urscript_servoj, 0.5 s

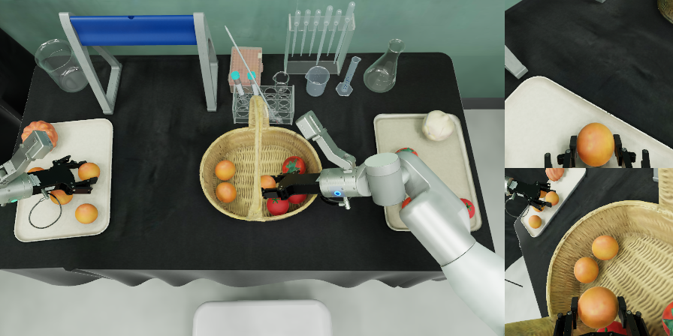R joints 32 43 -48 -95 67 48 23, 403 -16 90, 12 82 -56, 70 -47 -54, 49. L joints -33 70 53 -65 -41 -2 -52, 445 425 32, 46 -54 -71, -76 -65 0, 46. Camera 153 -1 857, 35 3 -93, 3 -100 -2
servoj([0.5582, 0.7484, -0.8360, -1.6653, 1.1689, 0.8379, 0.4054]) # right
rq_move(79) # right
servoj([-0.5763, 1.2139, 0.9212, -1.1300, -0.7201, -0.0314, -0.9068]) # left
rq_move(89) # left

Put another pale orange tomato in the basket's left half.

servoj([0.5992, 0.5781, -0.9132, -1.4884, 1.2082, 0.9405, 0.4319]) # right
rq_move(31) # right
servoj([-0.5813, 1.2974, 0.9039, -1.2413, -0.7529, 0.0320, -0.9017]) # left
rq_move(249) # left
